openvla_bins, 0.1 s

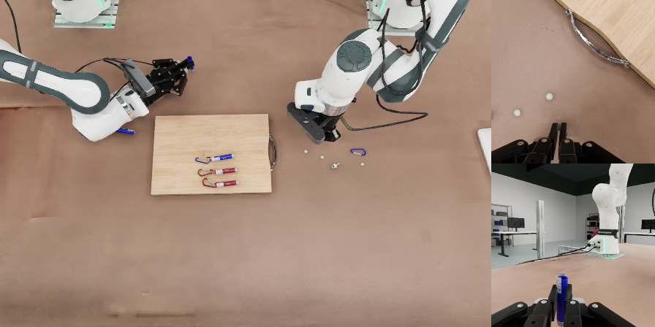R -164 -289 1089, 78 -59 20, 63 74 -24, 13. L 193 -83 1071, -8 37 93, -64 -73 23, 7. Camera 1030, 0 -32 -95

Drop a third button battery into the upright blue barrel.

128 128 128 128 128 128 0 120 123 127 128 129 128 0
